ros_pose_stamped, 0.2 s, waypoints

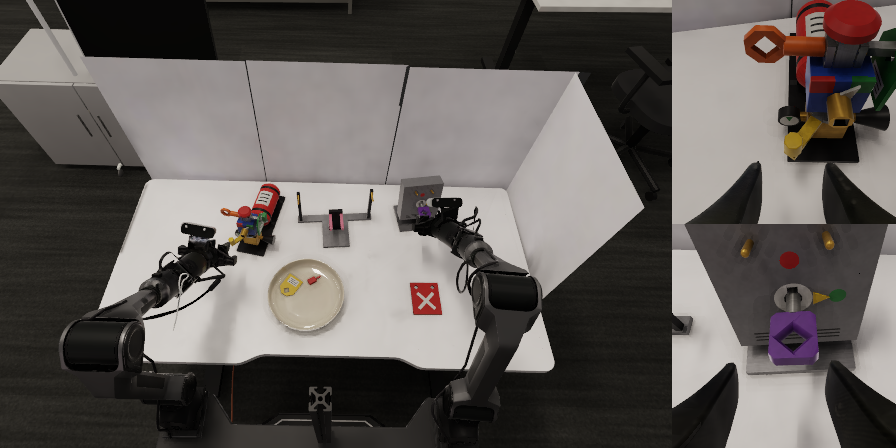R 480 -273 124, 74 22 -63, 17 -98 -14, 48. L 358 281 137, 76 -12 -64, -16 -99 0, 31. Camera -153 -35 1028, 55 2 -83, 5 -100 1
right_pose: {position: {x: 0.4799, y: -0.2729, z: 0.1236}, orientation: {x: -0.902, y: -0.050, z: -0.417, w: 0.099}}
right_gripper: {position: 0.0478}
left_pose: {position: {x: 0.3579, y: 0.2814, z: 0.1374}, orientation: {x: 0.901, y: -0.075, z: 0.426, w: 0.034}}
left_gripper: {position: 0.0314}

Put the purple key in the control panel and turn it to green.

right_pose: {position: {x: 0.4745, y: -0.2787, z: 0.1325}, orientation: {x: -0.901, y: -0.050, z: -0.422, w: 0.093}}
left_pose: {position: {x: 0.3578, y: 0.2814, z: 0.1373}, orientation: {x: 0.901, y: -0.075, z: 0.425, w: 0.034}}
left_gripper: {position: 0.0322}
